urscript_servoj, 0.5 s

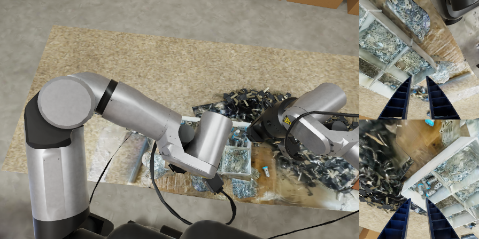R joints -104 -57 87 -90 73 -65 -97, 445 -77 91, 10 19 -98, -87 48 1, 27. L joints -120 51 -95 -119 -76 -76 -62, 291 86 90, 7 15 -99, -88 47 1, 27. Camera 129 62 845, 34 10 -94, 33 -94 2
servoj([-1.8175, -0.9906, 1.5243, -1.5702, 1.2805, -1.1373, -1.6843]) # right
rq_move(188) # right
servoj([-2.0886, 0.8833, -1.6615, -2.0796, -1.3194, -1.3324, -1.0760]) # left
rq_move(188) # left

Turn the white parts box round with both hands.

servoj([-1.8123, -0.8496, 1.4974, -1.3621, 1.2357, -1.2197, -1.9209]) # right
rq_move(186) # right
servoj([-2.0912, 0.8338, -1.6521, -2.0338, -1.2719, -1.3101, -1.2390]) # left
rq_move(187) # left
